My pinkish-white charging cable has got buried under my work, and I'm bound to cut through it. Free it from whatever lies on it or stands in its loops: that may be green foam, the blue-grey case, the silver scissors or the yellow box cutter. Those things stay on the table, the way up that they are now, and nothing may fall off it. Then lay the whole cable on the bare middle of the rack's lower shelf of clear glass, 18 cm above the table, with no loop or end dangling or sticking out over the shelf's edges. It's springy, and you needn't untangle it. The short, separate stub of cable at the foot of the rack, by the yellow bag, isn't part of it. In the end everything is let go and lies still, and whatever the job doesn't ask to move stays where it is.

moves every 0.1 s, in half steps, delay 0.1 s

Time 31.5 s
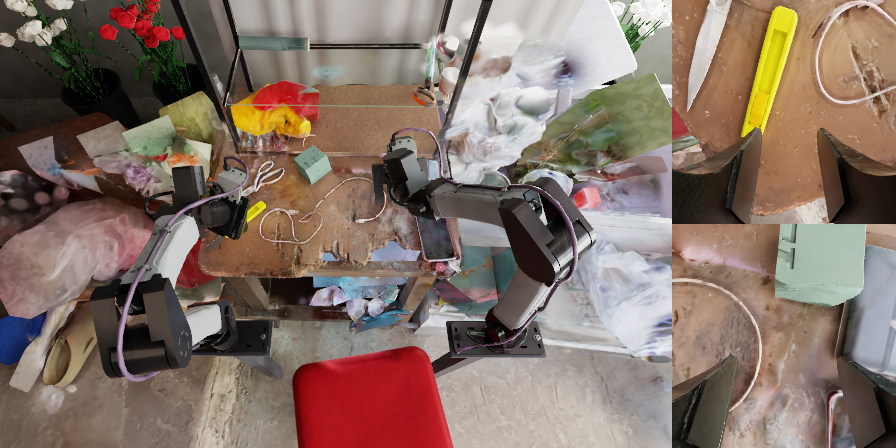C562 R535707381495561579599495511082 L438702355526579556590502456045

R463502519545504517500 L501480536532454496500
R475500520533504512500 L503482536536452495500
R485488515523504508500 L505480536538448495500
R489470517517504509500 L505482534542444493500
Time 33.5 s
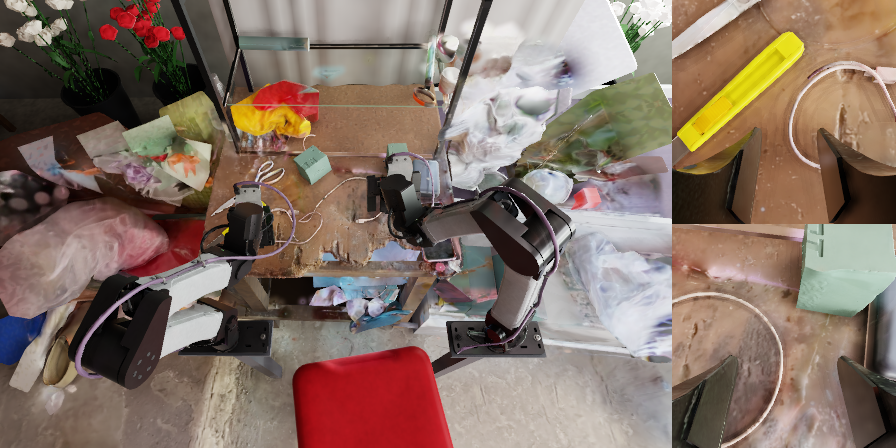C562 R531709383492542591600499509082 L447711359493557582600503506045

L497486510508494497500
L498492504504496498500
L500494502
L502496502
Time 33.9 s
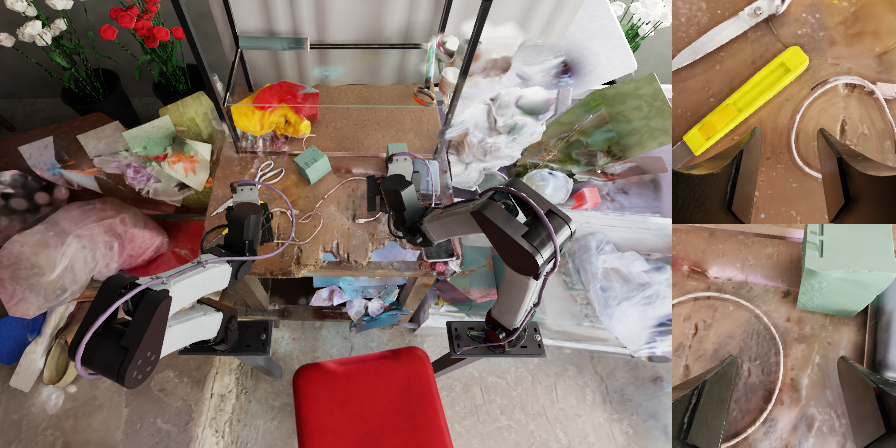C562 R531709383492542591600499509082 L446709361491554584600502510045

L502496502
L502496502
L502496502
L502496502
L502496502
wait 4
R498506498500502500495 L502506502500504500495
R494512498500504500495 L504510502500508500495
R494512498500504500490 L504512502500508500490
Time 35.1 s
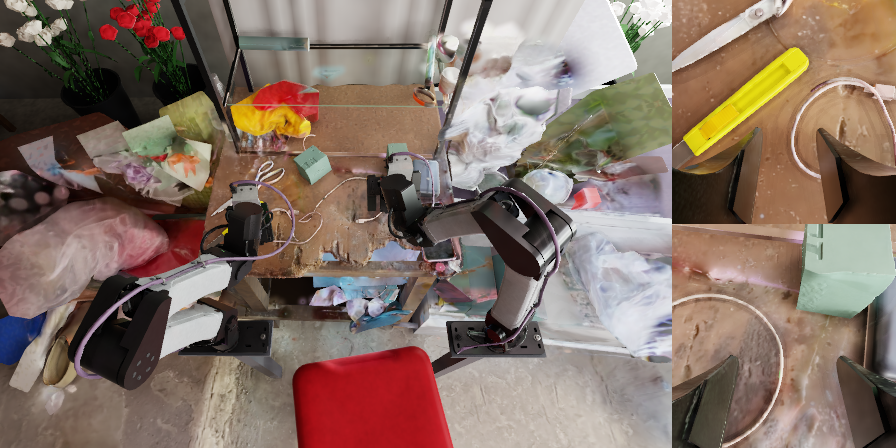C562 R530709383492541591600500509080 L447709361491553584600501510043

R494516498500506500490 L504520500500510502493
R494522502500508500490 L502530496498512502495
R496524502500508500490 L497532492496512502500
R496530504500508498490 L497532492496508502500
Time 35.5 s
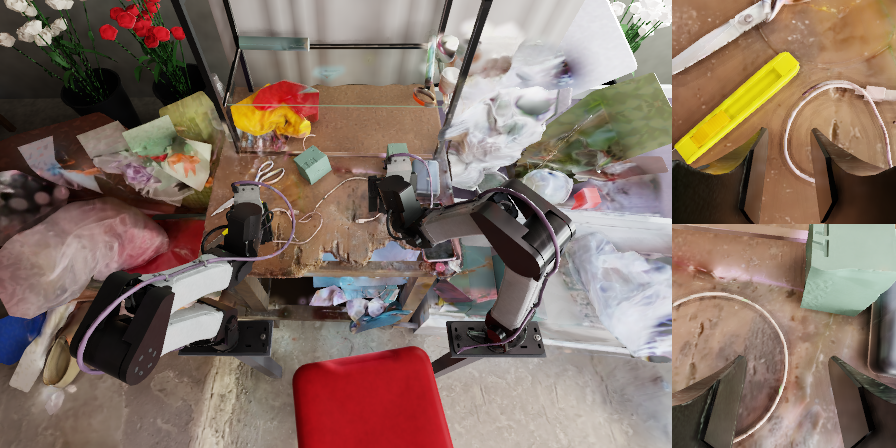C562 R529708382492541591600500509066 L448710362495552585600500506034

R498534504498506498490 L500528494498508502500
R498532506498506500490 L500528494498506502500
R496530506500506500490 L497530492498504502500
R496532506500506500490 L498528494
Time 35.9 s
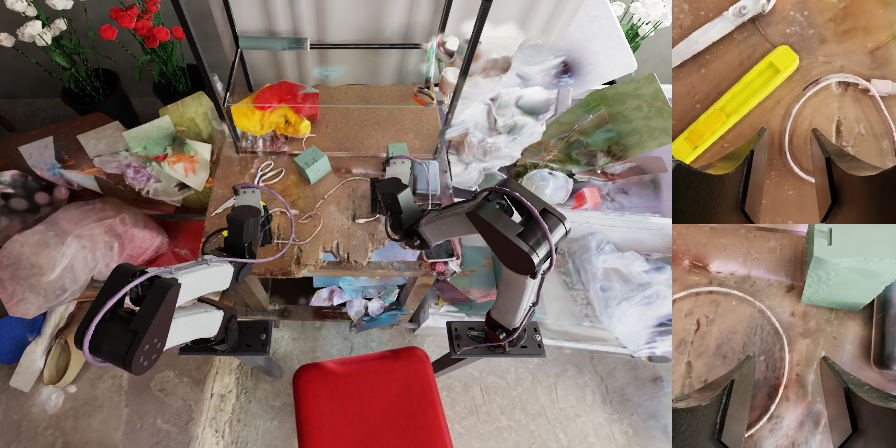C562 R529710382493541591600499508052 L448712362496553585600500504034

R498532506500504500490 L497526492
R498532504500504500490 L495526492
R498534504500504500491 L495526492
R500534502500504500495 L495526492
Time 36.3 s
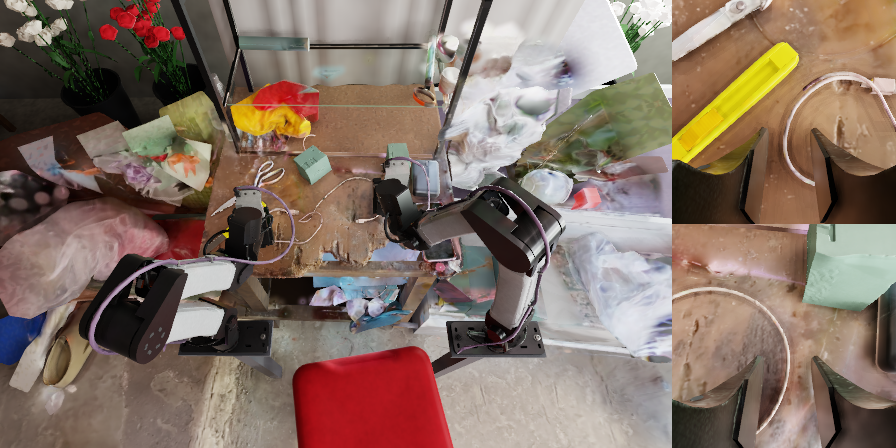C562 R529712383493541591600500508038 L448714362496552585600500504034

R502534502 L495522490
R502528500 L495524486494504502500
R502528500 L493524484494504504500
R504530498496504496500 L493524484492504505500
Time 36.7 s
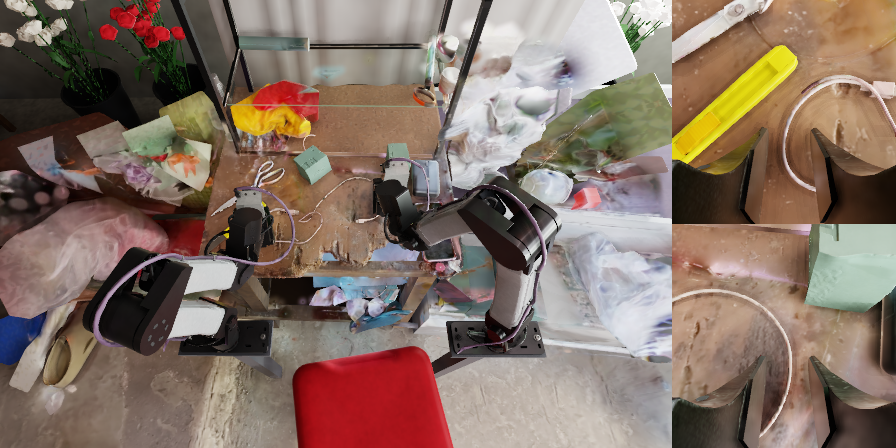C562 R529712383493540591600501508035 L448714363497551586600499504034

R504530498496504496500 L493524484492502505500
R504526498496504496500 L493522486492502503500
R500500500500500500500 L500500500500500500500
R500500500500500500500
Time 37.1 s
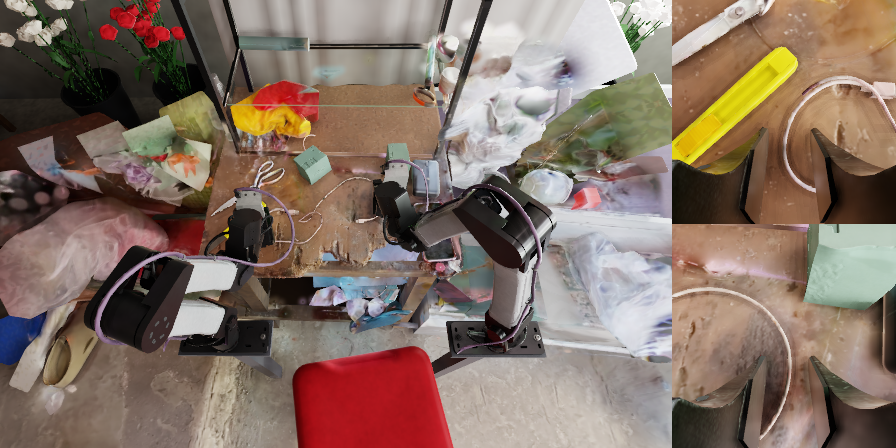C562 R529714383494539592600500506035 L448714363497550587600500504034

hold
hold
R500500500500500500465 L502500500500500500466
R500500500500500500465 L502500500500500500466
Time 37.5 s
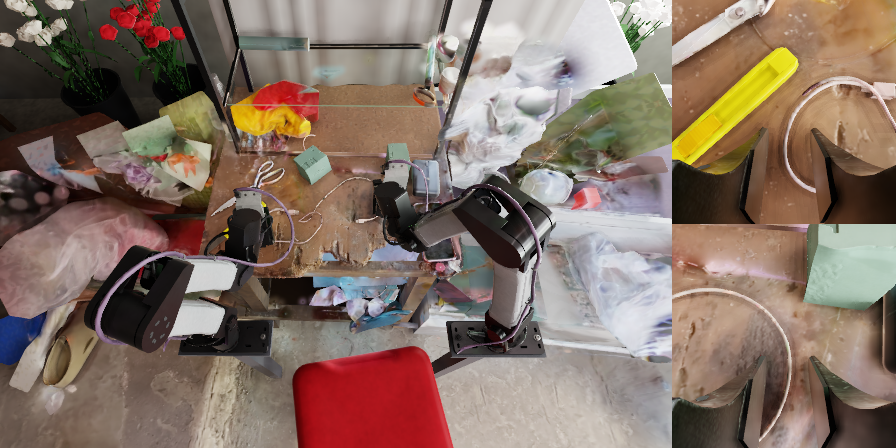C562 R529714383494539592600500506026 L448714363497549587600500504025

R500500500498500500482 L502502500500500500483
L500500500
hold
hold
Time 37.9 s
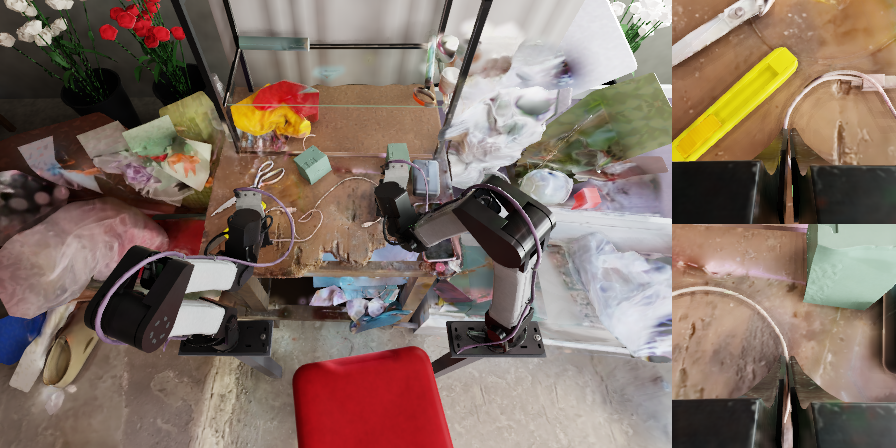C562 R529714383494539592600501506002 L448714363497549587600500503002

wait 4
R500456502498498502498 L500456506498500496499
R500412506498498506498 L501410512498502494499
R501370508497498510498 L503368520497504490499
R495336516501496516498 L506348526497504486499
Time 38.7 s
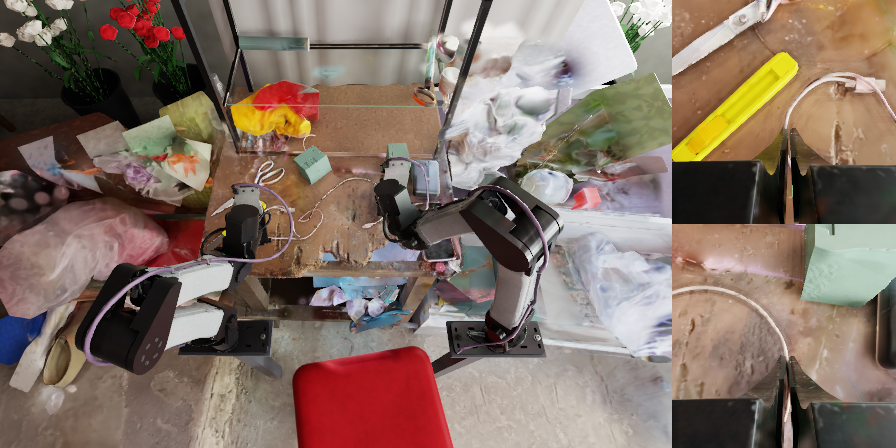C562 R529710382494542591600499506002 L448707364498549587600499503002

R498328520501498518498 L505366516489506489499
R503346516497496516498 L507382508483508489499
R507364519495496514498 L510386523485508487499
R510372527493494513498 L511380543491508485499
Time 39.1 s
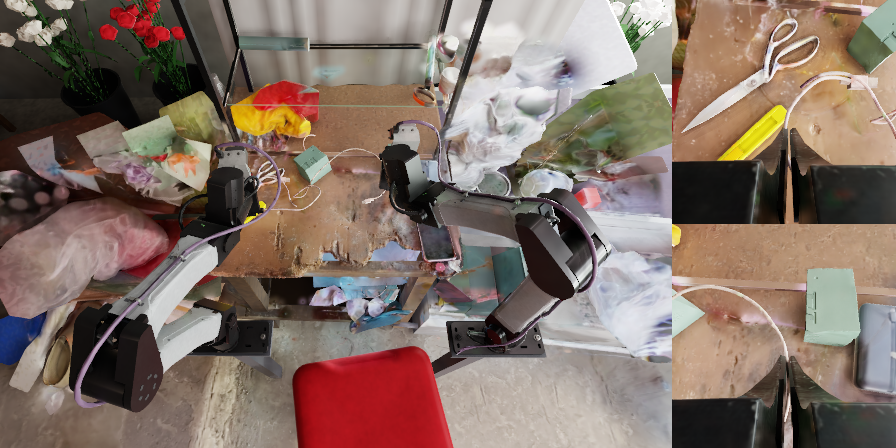C562 R528684387491540591600508506002 L448684370501549587600493503002

R513384537495494512498 L515392571495508486499
R513390541497492514498 L519406589499508486499
R511410541499492512498 L519424591503508488499
R507426542501492512498 L517432587507506487499
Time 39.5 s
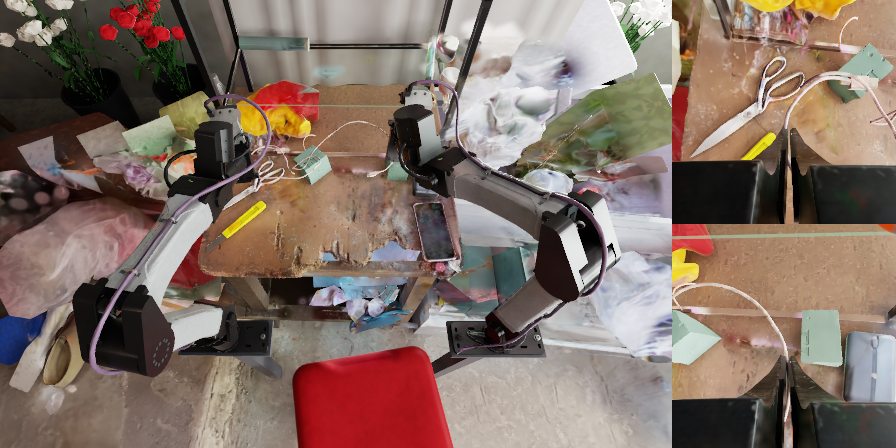C562 R531668394490542590599513505002 L449669382504553585599489502002

R503442544501492510498 L516434583509506487499
R498468532498492506498 L512440559509506489499
R499476538498492506498 L513438563511504491499
R499470544500492506498 L511436569511504491499
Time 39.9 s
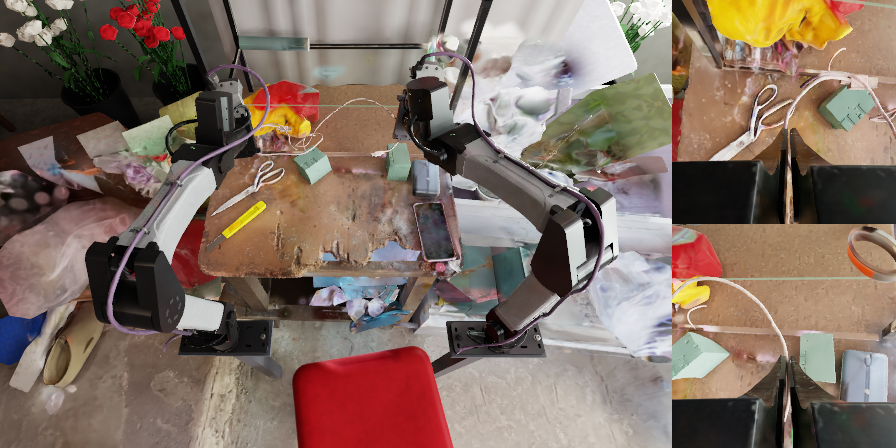C562 R533659399488542590598517506002 L450665394507553584599486500002

R500456558503492508498 L513430587513504489499
R499460546505492508498 L509440566511504491499
R498464550507492508498 L509444564511504491499
R496468558506492506498 L511446569511504491499
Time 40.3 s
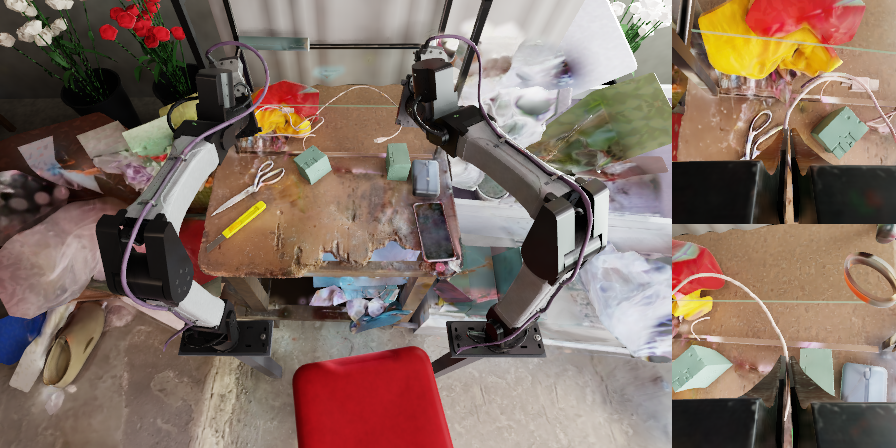C562 R534656406486543589598520506002 L451660404509552585599484499002

R498462576508494505498 L511440589513504489499
R501468560508494503498 L509450568511504491499
R501472562510494501498 L507456568513502491499
R499476572512494501498 L509456571516502493499
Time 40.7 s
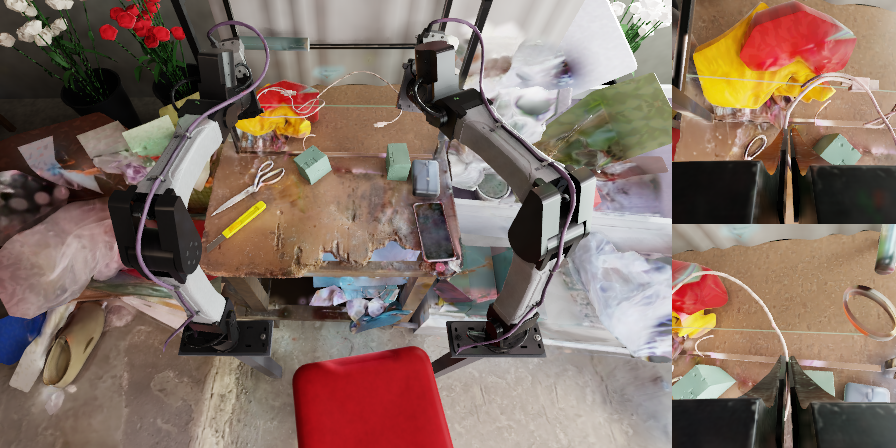C562 R535653415485542589597522505002 L452657415511550586598482498002

R499472594516494501498 L509452592520500495498
R501480572512494499498 L505456572518500495499
R501482572512494499498 L504454574520500495498
R500478574514494499498 L502448584524498494499
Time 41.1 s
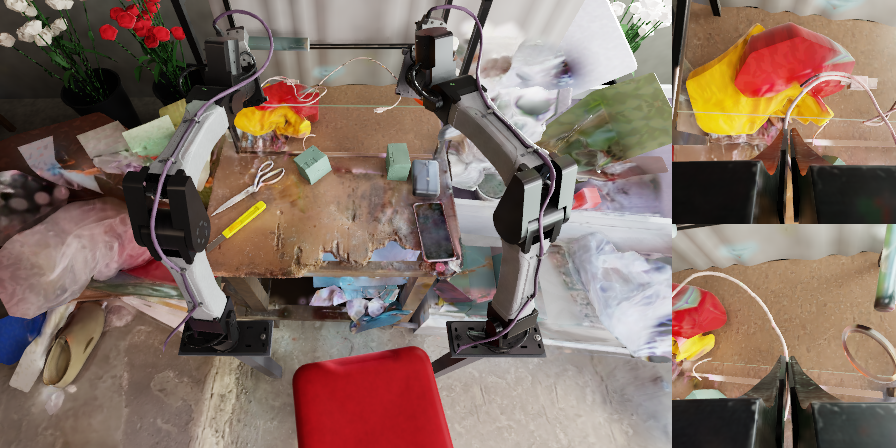C562 R536653426486540591597523505002 L454658425511549587598481498002

R497472592518494501498 L504444604526498494498
R501484570514494499498 L502452580522498494499
R503492568514496499498 L500456580522498494498
R503492570518496499498 L500454584524498494498
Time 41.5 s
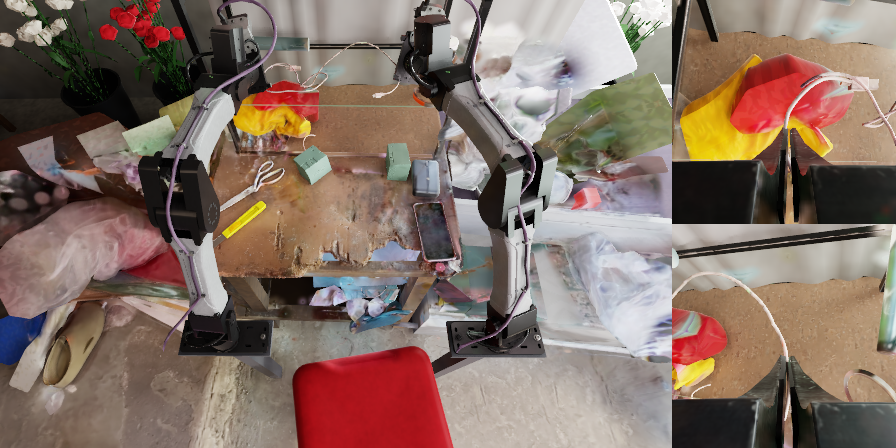C562 R536652437486536592597523506002 L455657437511545588598481498002

R501484588524496500498 L500448602528496496499
R503486570522496498498 L500458576522496496499
R503488568528498500498 L498468574524496496499
R503486568536500499498 L498468578526496496499
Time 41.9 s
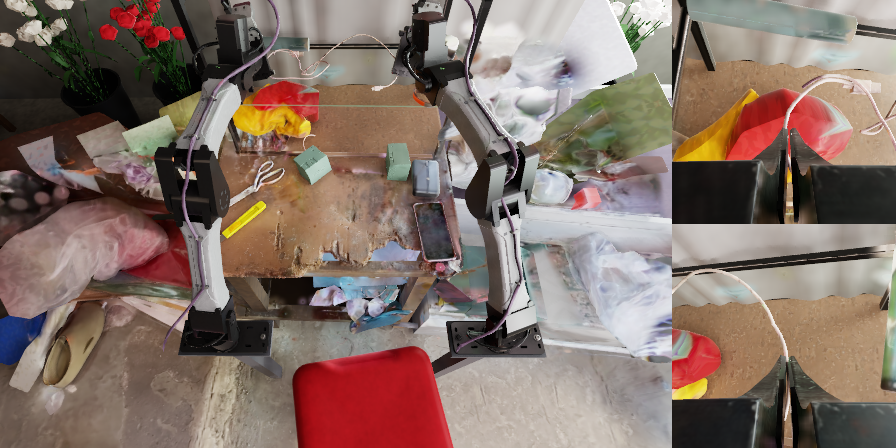C562 R536654447487532594597523506002 L456657449511540591598480497002

R500476580544502503498 L497466592532494496499
R503496568533500489498 L496490579525496506499
R506508550521498480498 L492506555517496515498
R511504533514498475498 L491504537513496519499
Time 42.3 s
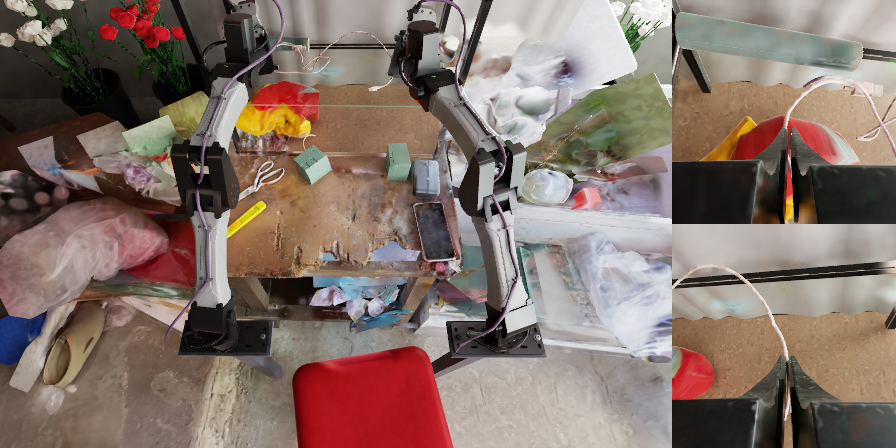C562 R535660454487526596597521508002 L456661460510535593598481496002

R512496523512498475498 L492494525514498521499
R511500517508500477498 L494486521514498521499
R511508513504500480498 L493484517513500519499
R509516513503500482498 L499490516511500517499
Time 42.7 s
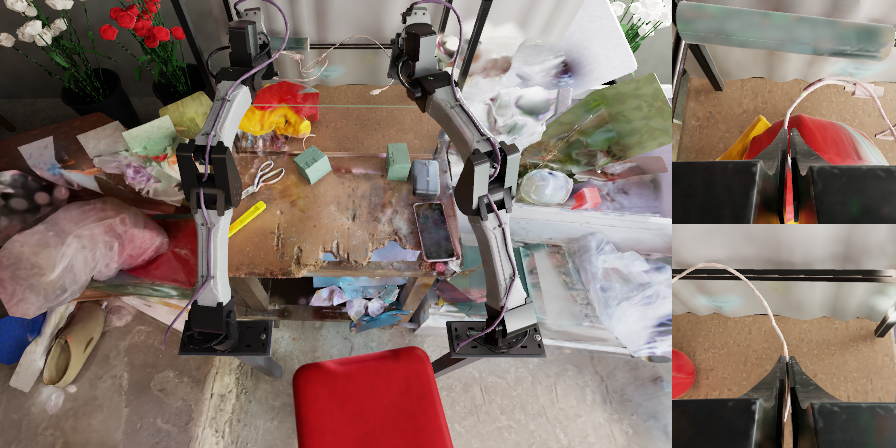C562 R535662456487526596599512510002 L454666462506538592599490497002

R509518511503500484498 L503496516511500513499
R507514512503500484498 L505500516509500513498
R507510514505500486498 L507506514507500512498
R507514514505500486498 L507512514507500512498
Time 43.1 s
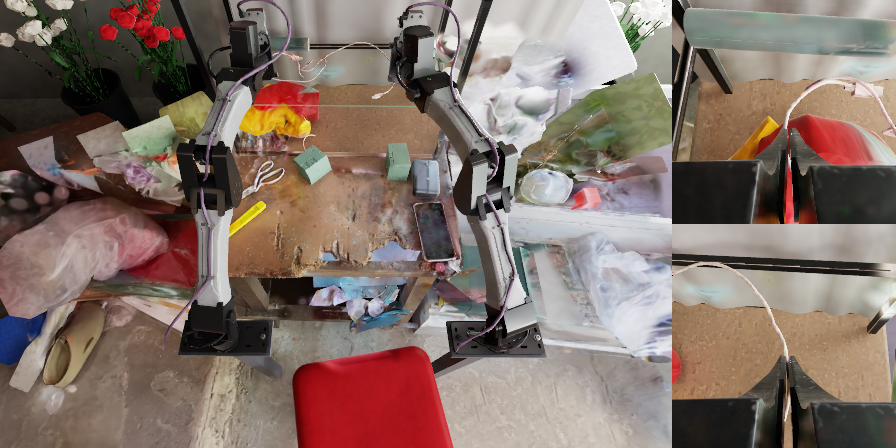C562 R536665456488529595599506510002 L453667462505537593600496497002

R507510514505500488498 L507510514507500510499
R505504514505502490498 L505504514507500508498
R505502512505502492498 L505496514508500505499
R503500512508502493498 L507492514508500505499
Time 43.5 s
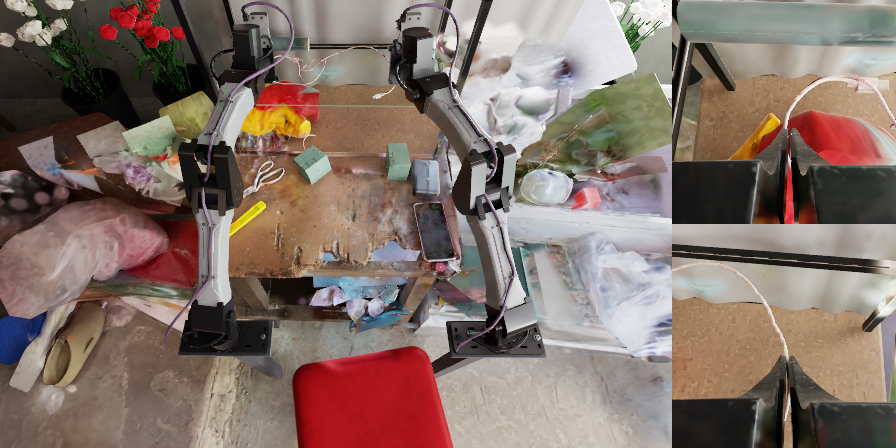C562 R537667456489530595599503510002 L453669462504539592600499496002

R503496512508500495498 L507492514508500503498
R501496512508500495498 L507490514508500503498
R501496512508500497498 L507490512508500501499
R501494510508500497498 L505486510508500501499
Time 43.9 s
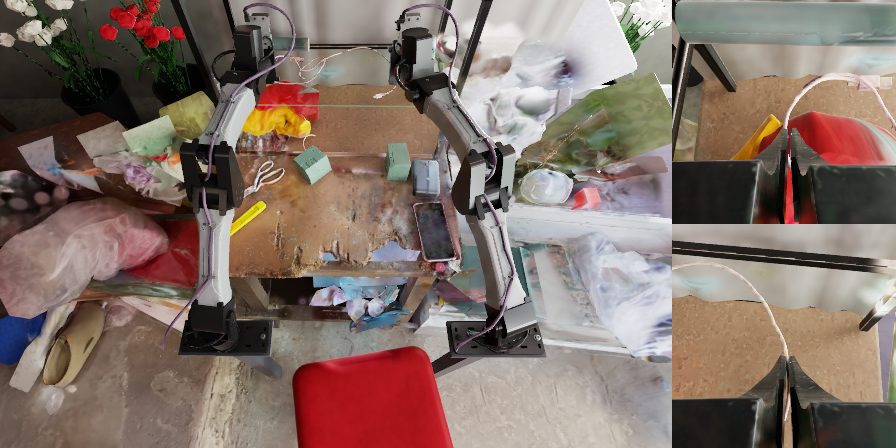C562 R537668456490531595599501510002 L454670462503538592600501496002

R499492508506500500498 L502488506
R498490506 L500488504
R498496502 L498492502
R500496502 L500494500
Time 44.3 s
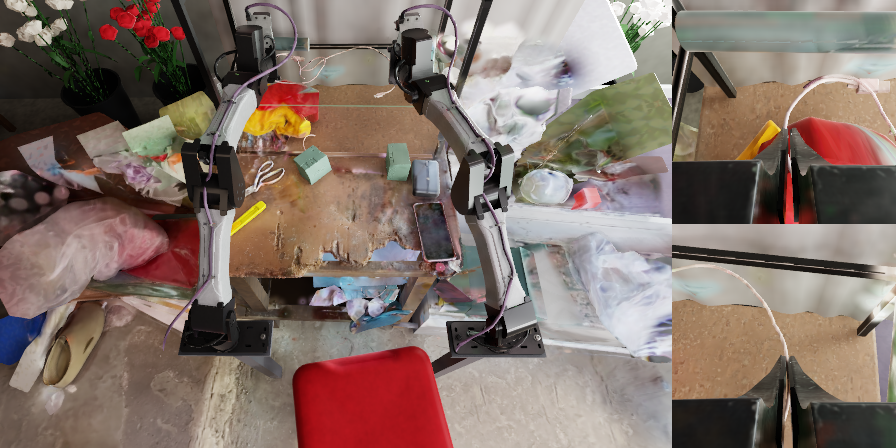C562 R537668457490529595599499510002 L454669463503536593600502496002

R500492500 L500494500
R500492500 L500496500
R500494498
R500496498
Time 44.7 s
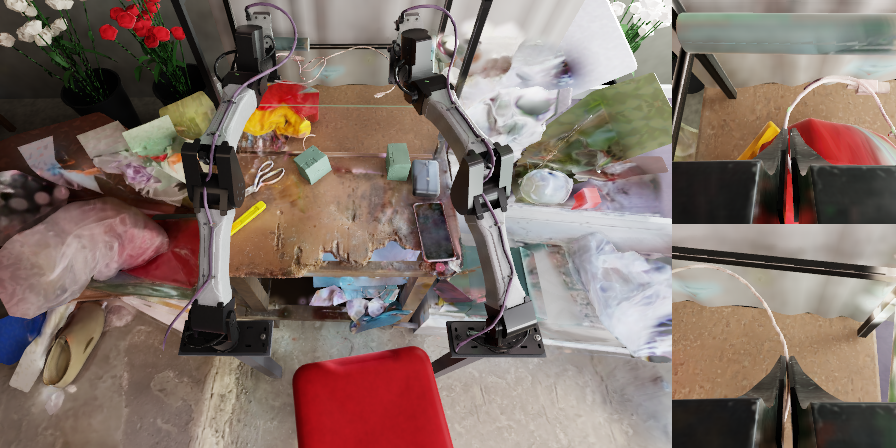C562 R537668458490528596599499510002 L454669463503535594600502496002

hold
hold
hold
R500500498500500500528 L500498500500500500529
R500500498500500500528 L500496500500500500529
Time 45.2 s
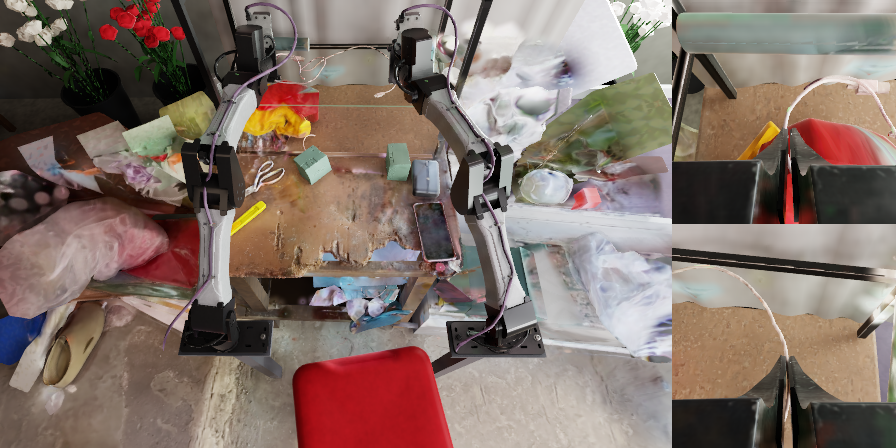C562 R537667458490528596599499510005 L454669463503535594600502496005

R500500498500500500522 L500498500500500500521
hold
L500506498
L500508498
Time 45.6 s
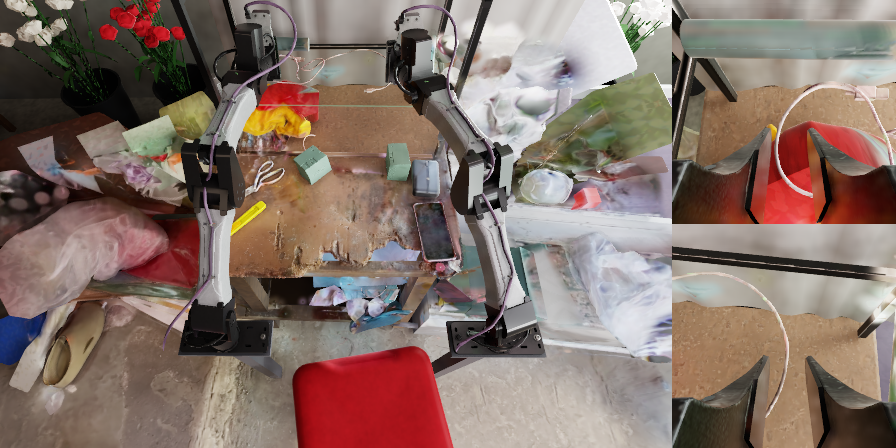C562 R537668458490528595599499510029 L454667464503534594600501496029

R500492498 L500508498
R500490500 L500506498
R500488500 L500506498
R499450490 L499468490
R499412482 L498428480
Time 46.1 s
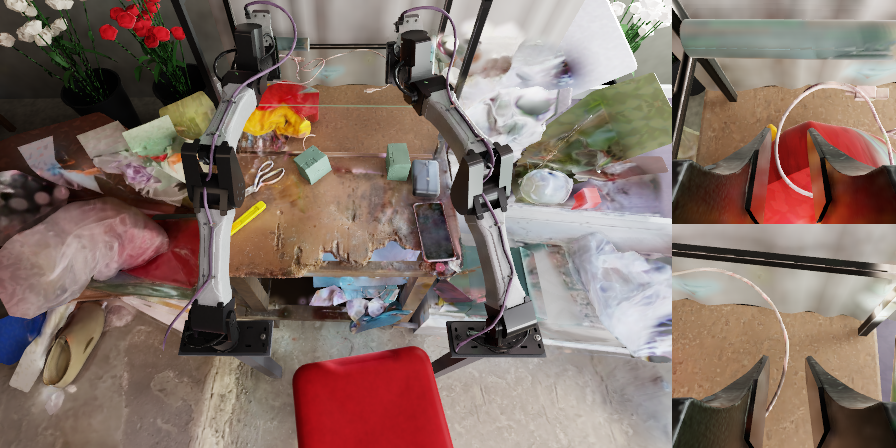C562 R537669458490529595599499510029 L454667464503534594600501496029

R499404454 L499418454
R497438430 L497432428
R494504422486500495500 L496466416492500501500
R490484423 L497450410
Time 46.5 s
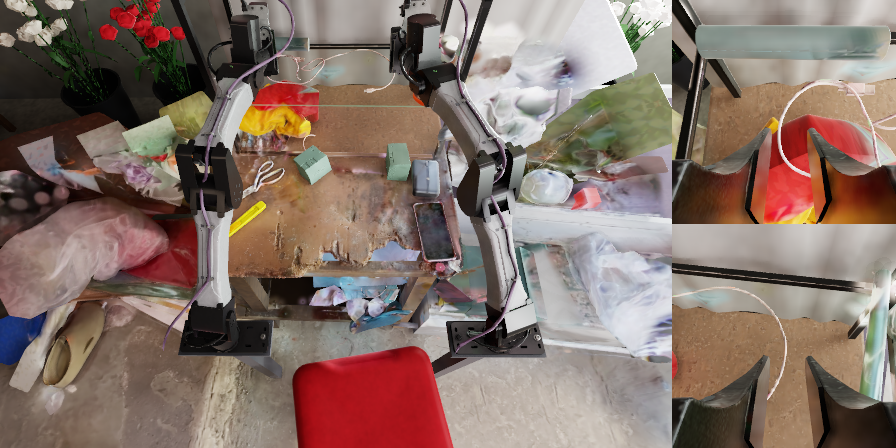C562 R538658451491529595599499510029 L454663458503538592600502496029

R490454423508500503500 L497426410512500497500
R496442420510502505500 L495424412516500497500
R496428422517502509500 L496420416520500497500
R496432424517502509500 L496424418520500497500
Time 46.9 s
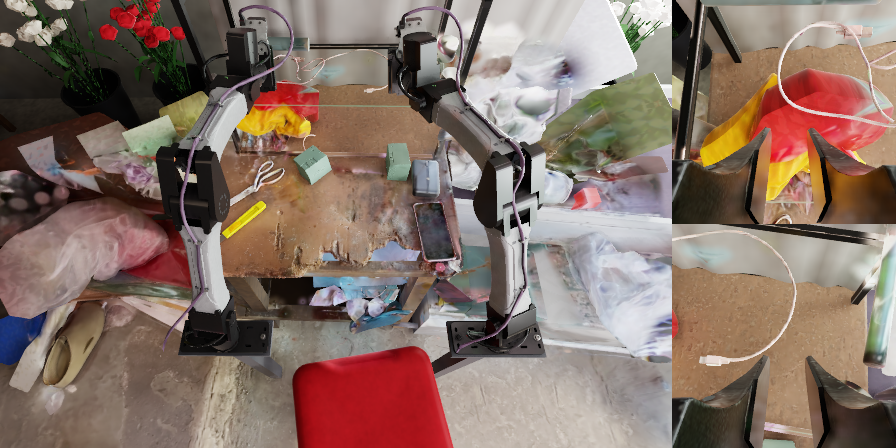C562 R536660438490534594599496512029 L453662444503542591600503496029

R496450426513502507500 L496436420516498497500
R496458452511504507500 L498442444514498497500
R497464460509504507500 L498444452514498497500
R499470464507504508500 L497454456512498497500
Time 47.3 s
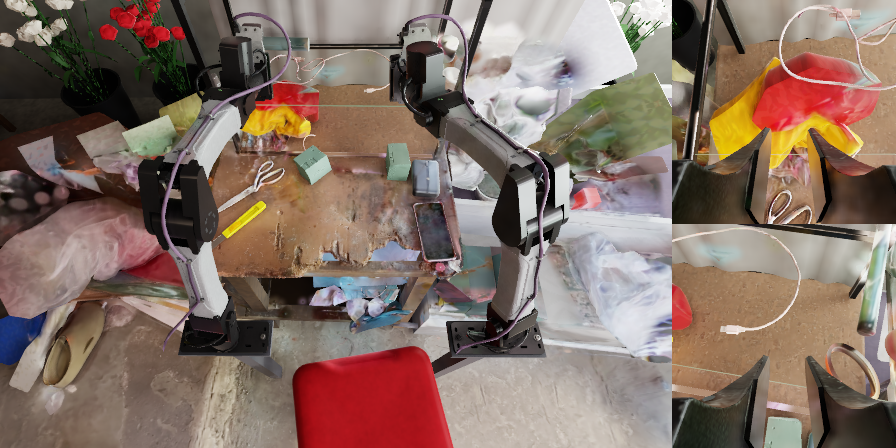C562 R536656427490530595599497512029 L453658434503540592600503496029

R499476460504502506500 L496462450510500497500
R497470462504502506500 L497458456512500495500
R498466468507502508500 L497454460512500495500
R500470472505502508500 L497454466512500495500
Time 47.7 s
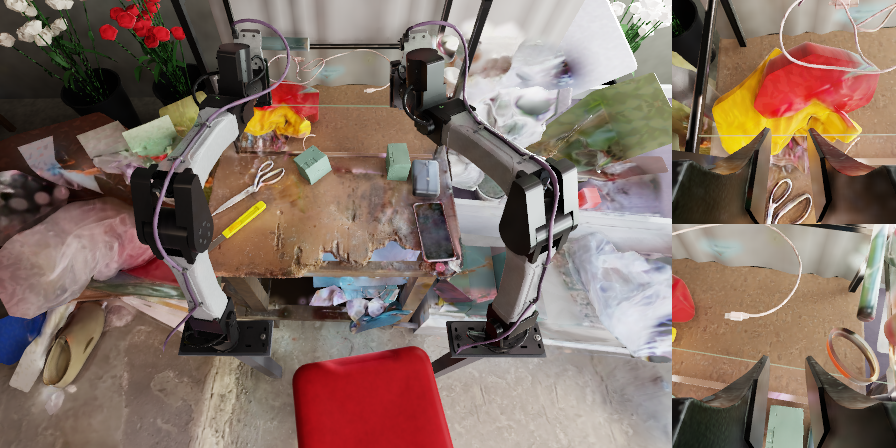C562 R535656422490530595599497512029 L453658428503540592600503496029

R500474474504502506500 L500456468512500495500
R500476476504502506500 L500460468510500495500
R498476474504502506500 L500462468510500495500
R498476478504502506500 L500462470510498495500
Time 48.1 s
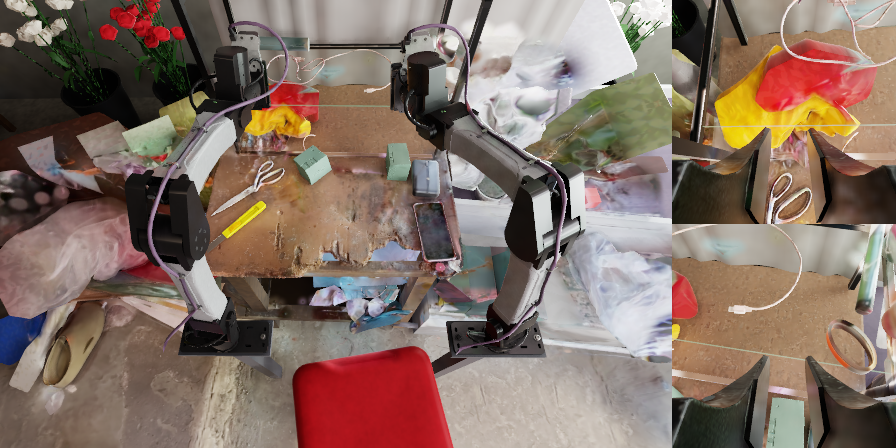C562 R535655419490530595599497511029 L452657425503539592600503496029

R499476484504502506500 L500462476510498495500
R499476488504502506500 L500464480510498495500
R501478492504502506500 L499464484510498495500
R501480492502502506500 L497466484510498495500
